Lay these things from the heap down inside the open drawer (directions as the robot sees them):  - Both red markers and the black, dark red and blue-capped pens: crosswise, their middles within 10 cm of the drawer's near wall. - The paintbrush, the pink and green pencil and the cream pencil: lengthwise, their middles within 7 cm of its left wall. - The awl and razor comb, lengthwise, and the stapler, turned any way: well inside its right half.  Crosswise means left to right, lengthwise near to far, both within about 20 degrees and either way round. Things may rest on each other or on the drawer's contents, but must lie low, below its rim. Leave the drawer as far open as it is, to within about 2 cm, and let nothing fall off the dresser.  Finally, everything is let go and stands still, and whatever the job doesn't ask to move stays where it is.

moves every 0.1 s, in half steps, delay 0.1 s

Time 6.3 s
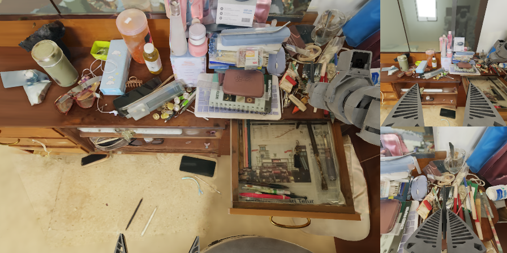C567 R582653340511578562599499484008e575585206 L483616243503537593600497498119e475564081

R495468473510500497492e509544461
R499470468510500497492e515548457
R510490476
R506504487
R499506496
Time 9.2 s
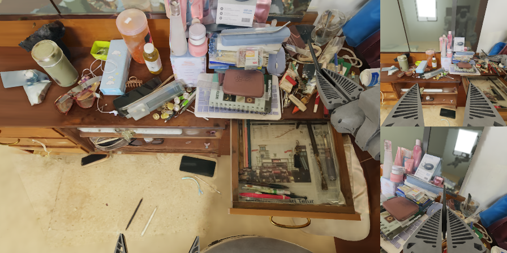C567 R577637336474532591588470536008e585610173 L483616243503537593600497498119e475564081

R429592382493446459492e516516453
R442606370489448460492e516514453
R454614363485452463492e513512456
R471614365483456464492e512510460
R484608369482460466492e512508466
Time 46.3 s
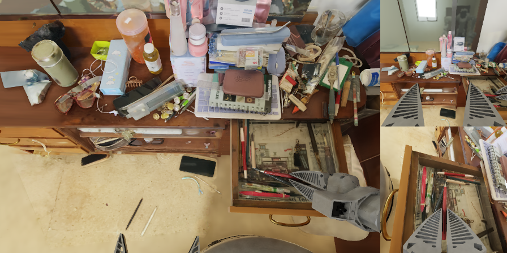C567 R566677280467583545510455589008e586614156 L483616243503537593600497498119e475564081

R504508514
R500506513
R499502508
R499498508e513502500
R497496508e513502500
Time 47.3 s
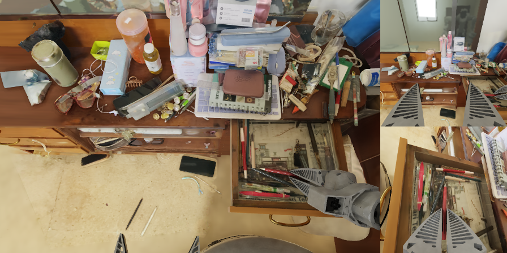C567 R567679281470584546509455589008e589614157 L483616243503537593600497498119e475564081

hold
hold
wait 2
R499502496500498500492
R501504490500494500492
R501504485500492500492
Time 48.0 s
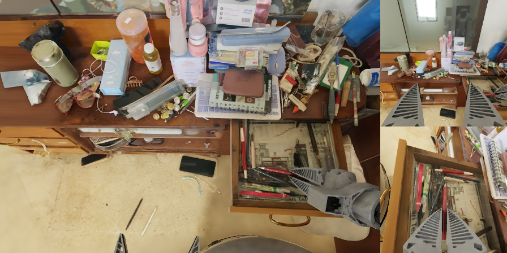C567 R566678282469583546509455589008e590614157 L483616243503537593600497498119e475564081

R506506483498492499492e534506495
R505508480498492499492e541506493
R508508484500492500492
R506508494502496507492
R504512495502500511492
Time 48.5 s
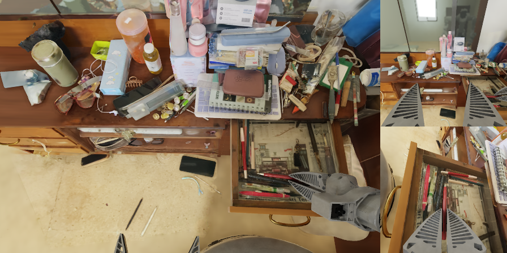C567 R566678279465583544504454589008e596615156 L483616243503537593600497498119e475564081

R505514493500500506492
R503510492e518502496
R504506495e517502500
R506504500
R504500501
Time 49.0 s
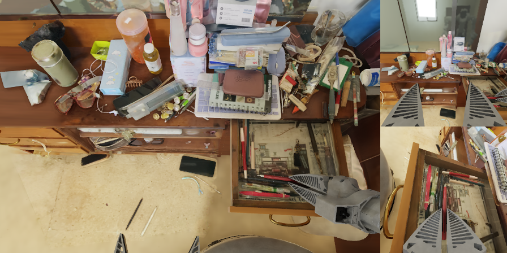C567 R566680278462581544506454589008e599615155 L483616243503537593600497498119e475564081

hold
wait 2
R502500501500500500514
R502500501500500500510
R502500501500500500509
hold
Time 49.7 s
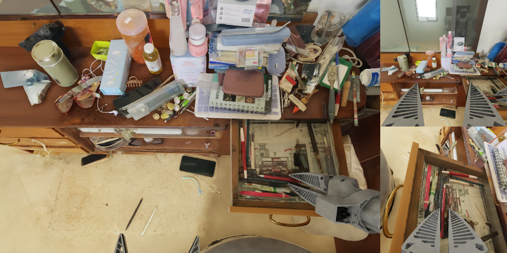C567 R566680278462581544506454589016e599615155 L483616243503537593600497498119e475564081

hold
hold
R495482507497518509500
R490466516495534521500
R480466510493542525500
R471470505491542525500e450494474
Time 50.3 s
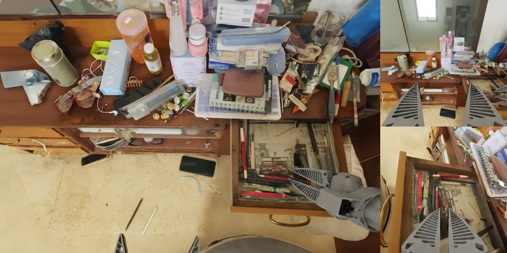C567 R565675281461578549523457587016e593615154 L483616243503537593600497498119e475564081

R459472503493542525500e446490473
R453474501493542527500
R448478499491542526500
R448476499491544526500
R448478499493544527500e444478472
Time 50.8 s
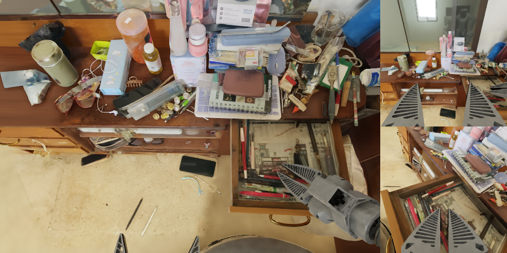C567 R555668283464573558561471574016e577611148 L483616243503537593600497498119e475564081

R450482497493542527500e454478473
R463500491491542525500
R463506491491542525500
R458514487490542528500e439458475
R456516487490542528500e470476477
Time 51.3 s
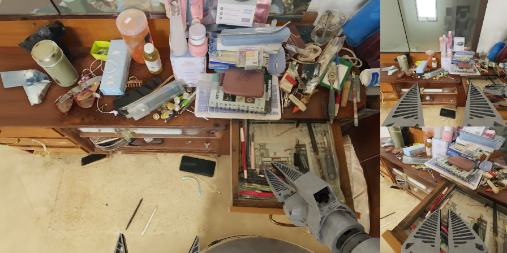C567 R546665284472569567588491546017e562603143 L483616243503537593600497498119e475564081

R465522486491542525500
R469524485491540525500
R469524485491540525500e499496485
R469522487490540524500
R484514490494522513500
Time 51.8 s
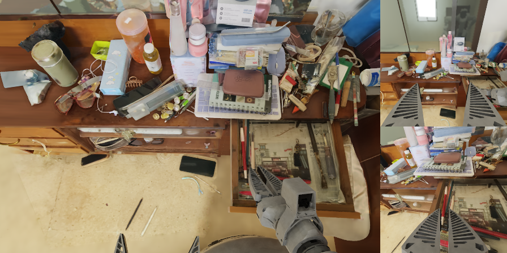C567 R537668283482567572598516510016e558600139 L483616243503537593600497498119e475564081

R491506495499506504500
R495502496
R496502494
R496502494
R495500496
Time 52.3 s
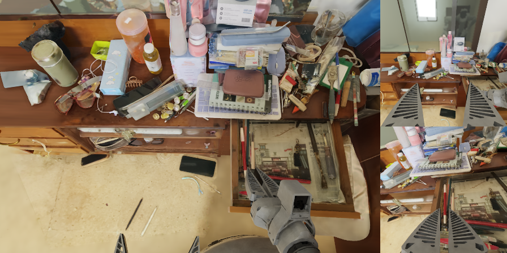C567 R536670282484568572598519504017e558599138 L483616243503537593600497498119e475564081

R497500497
hold
hold
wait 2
R498512512494498500500
R496526524488498498500
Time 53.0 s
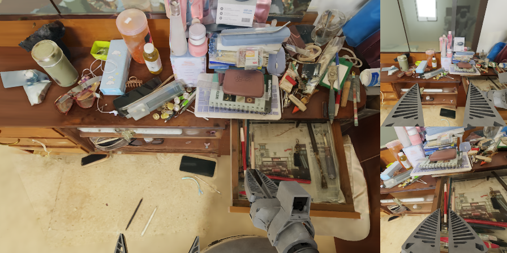C567 R536670282483568571598520504016e558600139 L483616243503537593600497498119e475564081

R498532529488498498500
R497530527492498499500
R500526517e525518532
R501522509e529522521
R508516507
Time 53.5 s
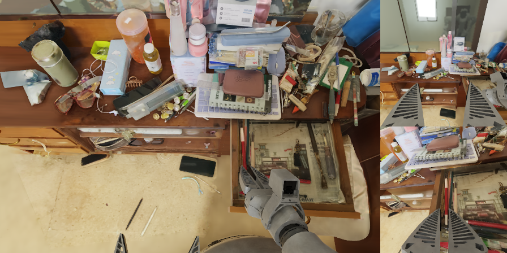C567 R534678286482574565598520504017e560602148 L483616243503537593600497498119e475564081

R504512506
R498510506
R498510506e528518512
R501506504e528518510
R507502505
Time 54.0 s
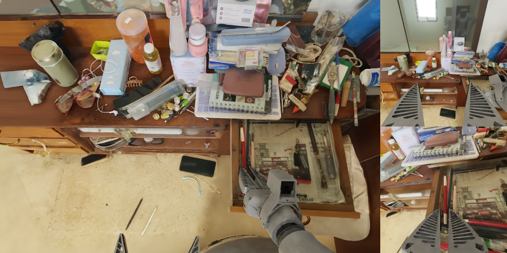C567 R534681286483574566598520503016e564605149 L483616243503537593600497498119e475564081

R502498505
R501496504
R499498504
R499498504
hold
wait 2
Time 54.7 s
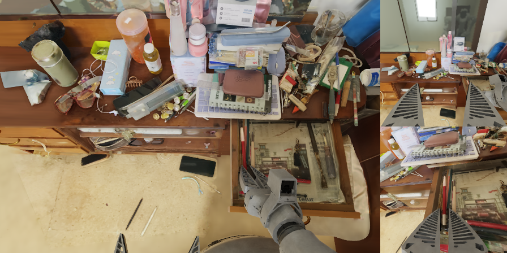C567 R535681287483573566598519504017e566606150 L483616243503537593600497498119e475564081

hold
R500500500498500499483
R500500500498500499483
R501500498500500500493
R503502499500500500493
R503502499500500500493
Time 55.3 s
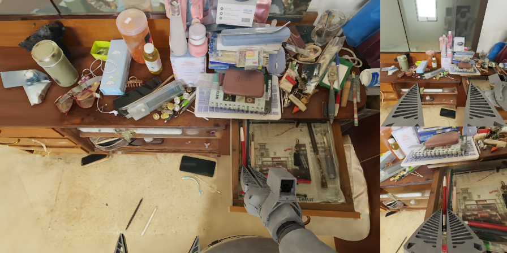C567 R534681287483574566598519504007e566606150 L483616243503537593600497498119e475564081

R502480494
R504456489502500501493
R507448481504500501493
R510452476504500499493e523512470
R516456474504502499493e530516470
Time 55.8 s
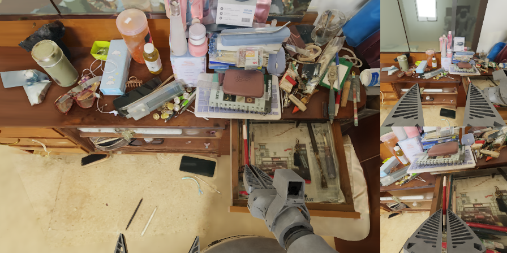C567 R535672285482572567598520504007e566606147 L483616243503537593600497498119e475564081

R522456474505502498493
R515476482
R504496489
R502504494
R501502496
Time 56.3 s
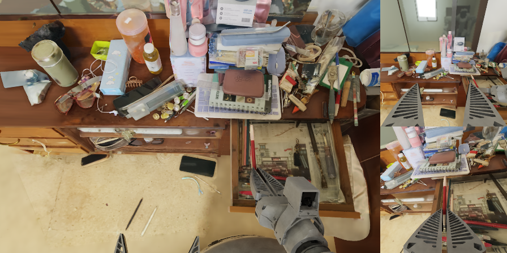C567 R538665282484570569598519504007e569607142 L483616243503537593600497498119e475564081

R499502496
R499502496
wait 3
R503500503e502502501
R509494516504500499493e503502503
R520488534510502501493e506504506
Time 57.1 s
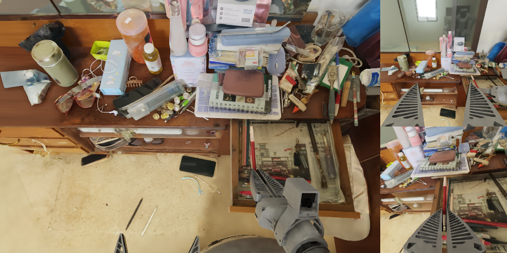C567 R538665281484570569598519504007e570607142 L483616243503537593600497498119e475564081

R532478555516502501493e509506510
R540468569521500501493e510506514
R544458579526498498493e511506517
R549448585530496498493e515508518
R549438585534492495493e516508520
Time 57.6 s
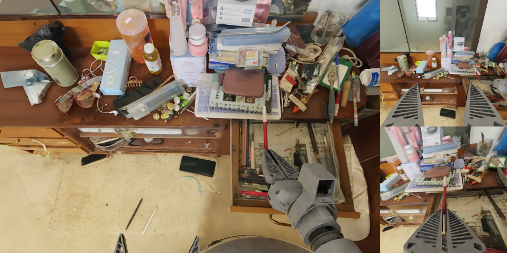C567 R547659295484559579598518507007e572609144 L483616243503537593600497498119e475564081

R549430583535488491493e517508523
R541426576536484487493e519510524
R533424564536478481493e521510524
R521430550536472476493e523508525
R509442535531466473493e523508525
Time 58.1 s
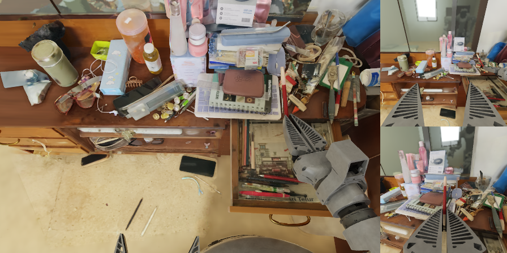C567 R558643312478535591597502523007e577611149 L483616243503537593600497498119e475564081

R497460516526462467493e524508528
R488480498521458463493e525508526
R481508481516454459493e525506526
R482534466511454457493e525506526
R487558451502454456493e524504523
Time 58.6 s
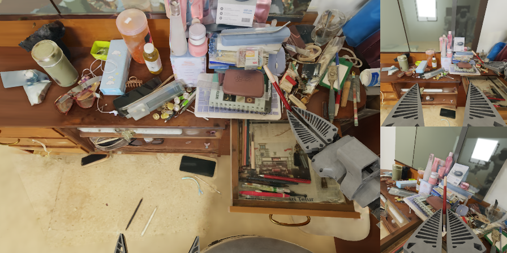C567 R556640312456529585579467552007e582613154 L483616243503537593600497498119e475564081

R498578440496454456493e524504523
R509590431492458457493e522502522
R519596426489460458493e519502519
R531596424486464461493e519502519
R538590427485470465493e517502517
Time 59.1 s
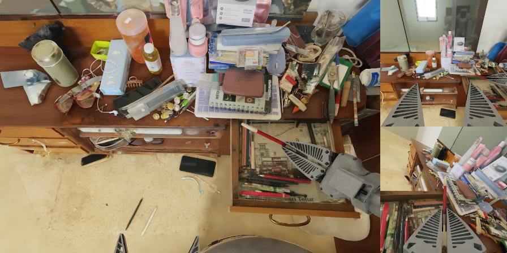C567 R558661295443552563539449577007e588613159 L483616243503537593600497498119e475564081

R541580432485474469493e514500513
R539566442486478474493e512500513
R535548455488484481493e509500512
R524528474493492489493e506500508
R512512489498496495493e503500503
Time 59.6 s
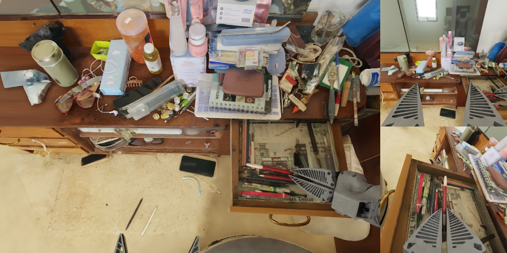C567 R566677281446570547514453587007e591614161 L483616243503537593600497498119e475564081

R506506494
R505506493
R504504495
R504504495
R504504495
R503504497
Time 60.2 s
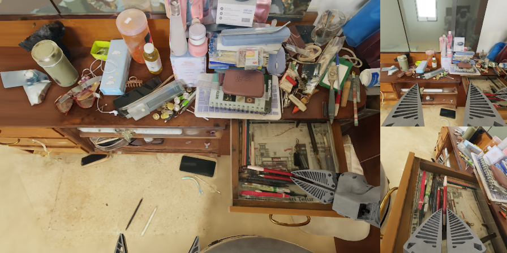C567 R567678281447571546512453587007e591614161 L483616243503537593600497498119e475564081

hold
hold
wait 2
R500500500500500500514
R500500500500500500514
R500500500500500500513
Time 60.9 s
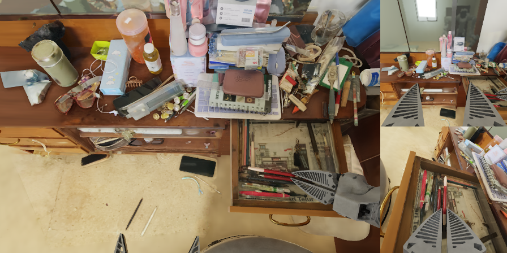C567 R567678280447572545512453588012e591614161 L483616243503537593600497498119e475564081

hold
hold
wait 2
R498476518493518508500
R496452535488536515500
R496436554486544521500e465492505
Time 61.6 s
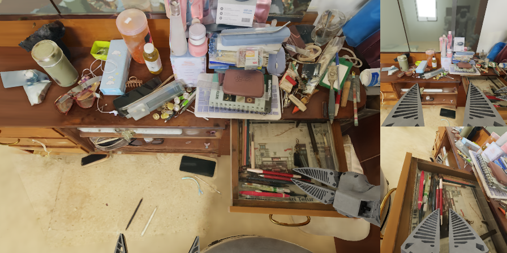C567 R568676282449572547520456588019e588613162 L483616243503537593600497498119e475564081

R499440557486544521500e476492513
R507442566486544521500
R510440574487546519500
R509438577488546521500e475480546
R507440579488544521500e487480550
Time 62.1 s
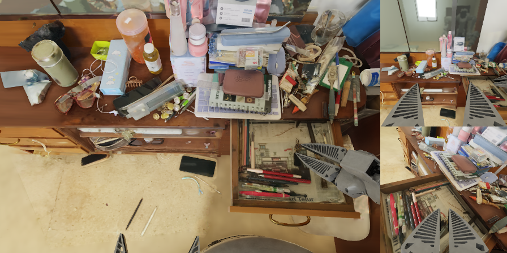C567 R570663297457571556558474577019e579609169 L483616243503537593600497498119e475564081

R522452595487546519500
R524460608487546519500
R528466620489546519500e492448603
R528470626489544519500e502438609
R521480579492526510500
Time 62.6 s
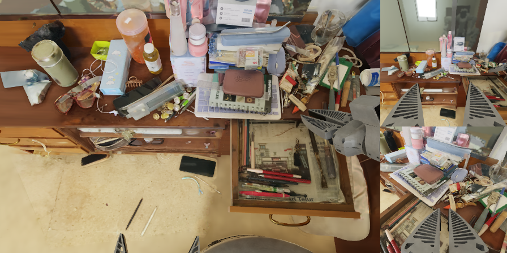C567 R575655320468572562586495551019e575601186 L483616243503537593600497498119e475564081

R505482534499508504500
R499492508
hold
hold
hold
hold
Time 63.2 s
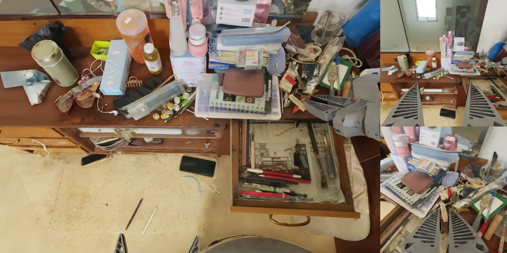C567 R576653327470572563589499545019e575596194 L483616243503537593600497498119e475564081

hold
hold
hold
hold
R494514511495500496514
R488528521489500494514
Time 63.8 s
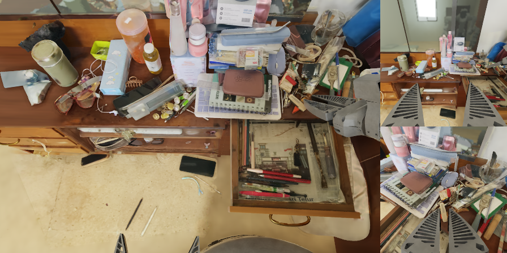C567 R577653328470572562590499544022e576595195 L483616243503537593600497498119e475564081

R488530523489500494508
R490528522493500495500e520486528
R493524514e524498515
R509524505497502497500
R504518501
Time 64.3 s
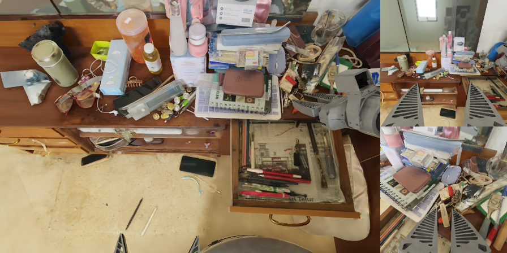C567 R574661332473577558590499544031e578592201 L483616243503537593600497498119e475564081

R497512501
R497510501e517508500
R497510503e522510499
R509512499
R506508496
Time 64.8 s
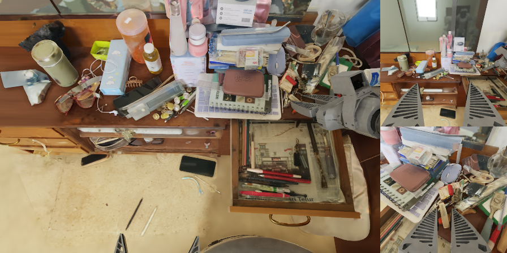C567 R574663333473577558590499544031e580592202 L483616243503537593600497498119e475564081

R504506495
R502506494
R502508494
R501508496
R501506496
R501506496
R501506496
R501506496
R501506496
R501506496
R501506496
R501506496
R501506496
R501506496
R501506496498498499468
R501506496498498499468
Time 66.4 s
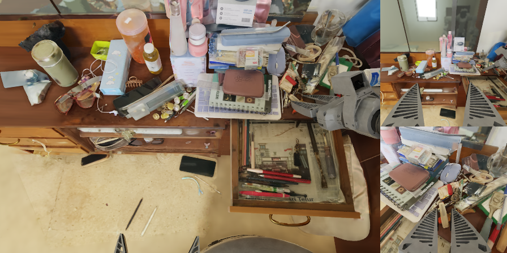C567 R574663333473577558590498544023e581593201 L483616243503537593600497498119e475564081

R498504495498500499485
R496504494497500501486
R496504494499500502486
R498504495
R498486495501500503490
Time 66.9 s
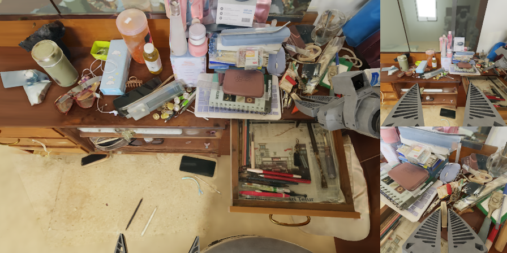C567 R575663333474577558590498544014e581593201 L483616243503537593600497498119e475564081

R497466497503500503490
R497454490507498505490
R501454485509498503490
R506462477509498503490
R508464471511498506490e521538457
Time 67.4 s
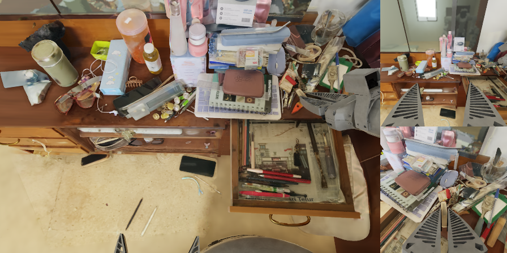C567 R576655331472574562590498543014e582596197 L483616243503537593600497498119e475564081

R505480479507498505490e521528471
R504496489
hold
R494496500
R492496499
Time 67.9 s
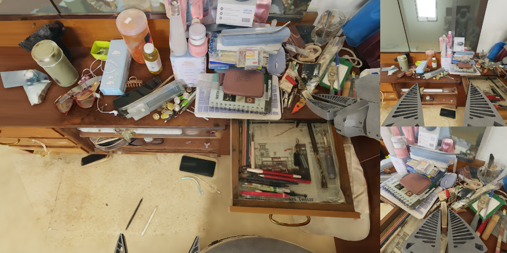C567 R577652328471571564590498544014e584601192 L483616243503537593600497498119e475564081

R492496499
R494498500
R496498501
R496498501
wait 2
R500506468508518503490
R505512436515534505490
R516532410513544505490
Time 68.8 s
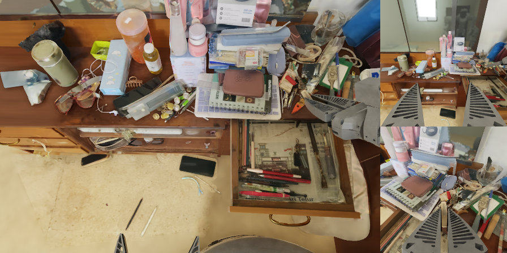C567 R576650325474567569593498538014e580602186 L483616243503537593600497498119e475564081

R518538407513546505490
R515552410506546502490e428490371
R509566412499546504490e463496394
R517588427487540502490
R519604441479534499490
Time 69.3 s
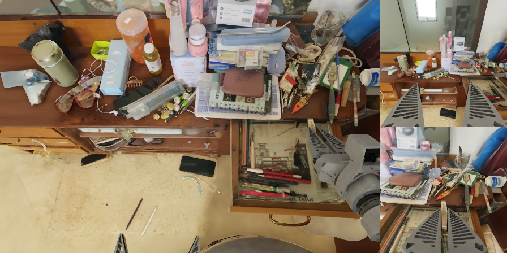C567 R578660306500562579600499500014e563603157 L483616243503537593600497498119e475564081

R507586468479520499490
R506566487484508499490
R512542502490504499490e525514526
R509532503492502499490e531518521
R516516503495500496490
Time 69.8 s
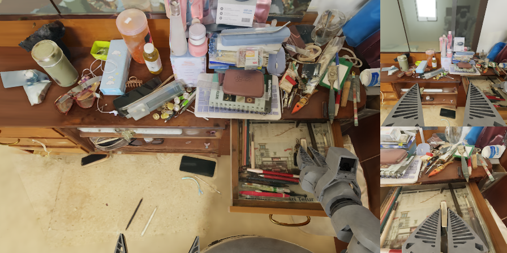C567 R578678300508572569599500488014e563603158 L483616243503537593600497498119e475564081

R514504503
R510500501
R509500499
R509500499
R508500501
R506500500
R504500499
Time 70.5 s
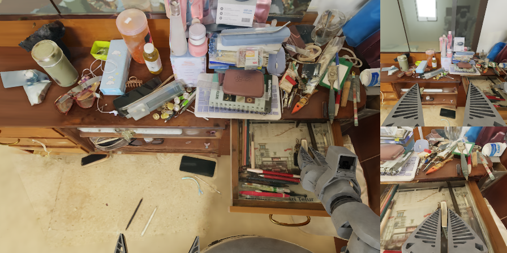C567 R580679300509573568599499488014e565605160 L483616243503537593600497498119e475564081

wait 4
R502500501500502500514
R502500501500502500511
R499500502500500500509
hold
hold
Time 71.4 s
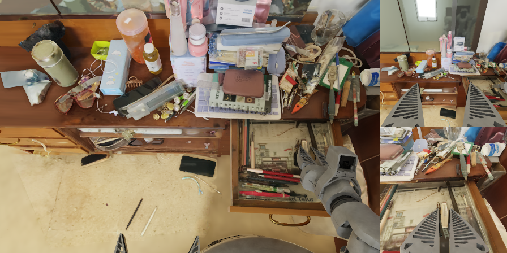C567 R580679300510573568599498488023e565605160 L483616243503537593600497498119e475564081

hold
R507454515513500500500
R514408532523498500500
R525394543523496502500
R541404546514496503500e546522520
R556420564507498505500e557518562
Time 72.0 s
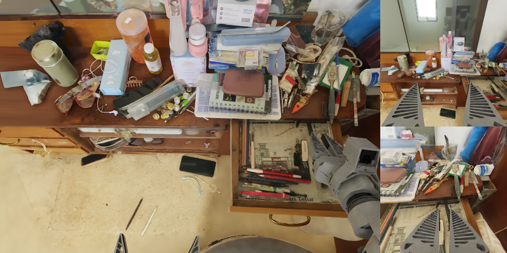C567 R584663307508564576599501488023e568606160 L483616243503537593600497498119e475564081

R573430583
R564452601500498500500
R546470611497494503500
R524482572
R502484530
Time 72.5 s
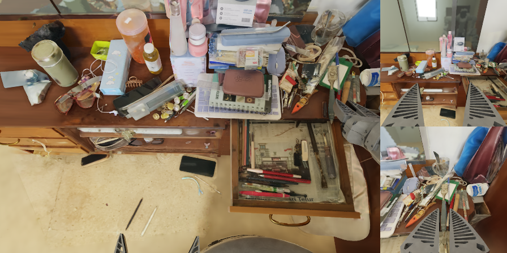C567 R599653327507564577599502489023e579606180 L483616243503537593600497498119e475564081

R490498503
R492500499
R492502499
R492500499
R496500501
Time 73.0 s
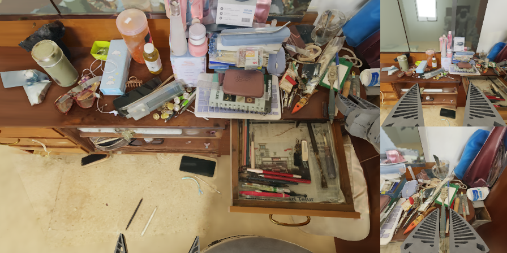C567 R600651329506564577599503490023e580604184 L483616243503537593600497498119e475564081

hold
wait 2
R498514512493500502500
R498526523489500502500
R502530526489500502500
R501530522491500501500
